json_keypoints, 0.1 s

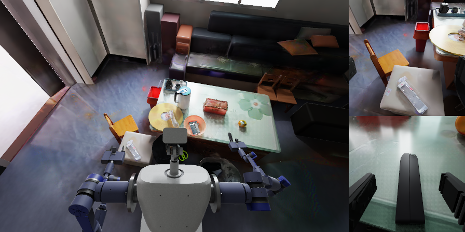R 583 -621 60, 89 5 -45, 6 -100 0, 53. L 371 438 328, 93 2 -37, 0 -100 -4, 82. Camera -116 18 1504, 56 -2 -83, 0 -100 3
{"right": {"points": [475.8, -627.3, 113.8, 580.5, -584.5, 59.5, 584.9, -657.2, 59.6]}, "left": {"points": [259.8, 436.3, 372.8, 371.3, 387.6, 326.0, 370.9, 489.4, 329.8]}}

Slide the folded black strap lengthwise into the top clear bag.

{"right": {"points": [475.3, -628.7, 112.8, 580.0, -586.6, 58.1, 584.1, -659.1, 58.3]}, "left": {"points": [259.7, 436.4, 372.5, 371.3, 387.6, 326.0, 370.9, 489.4, 329.8]}}
